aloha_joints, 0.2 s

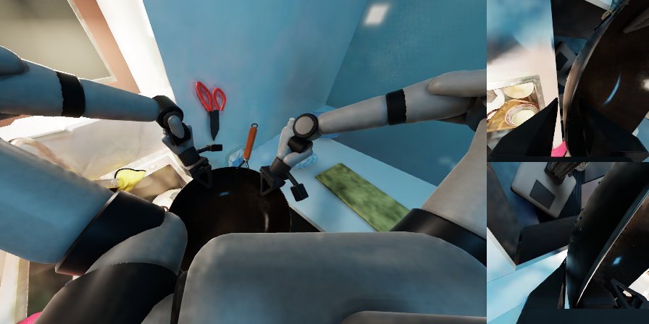R joints 44 157 74 -126 -19 -49 -4, 334 -11 166, -25 40 -88, -51 72 47, 7. L joints 26 140 46 -131 105 53 -44, 361 184 183, -30 -39 -87, -65 -59 49, 35. Torso joints 640. Base. Camera 63 61 591, 70 -1 -72, -1 -100 0
[0.449, 2.436, 0.803, -2.284, 1.835, 0.917, -0.774, 0.39, 0.775, 2.744, 1.299, -2.200, -0.329, -0.849, -0.067, 0.07, 0.640, 0.000, 0.000, 0.000]

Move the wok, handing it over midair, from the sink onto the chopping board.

[0.449, 2.436, 0.803, -2.284, 1.831, 0.918, -0.773, 0.47, 0.776, 2.744, 1.301, -2.200, -0.326, -0.850, -0.067, 0.00, 0.640, 0.000, 0.000, 0.000]
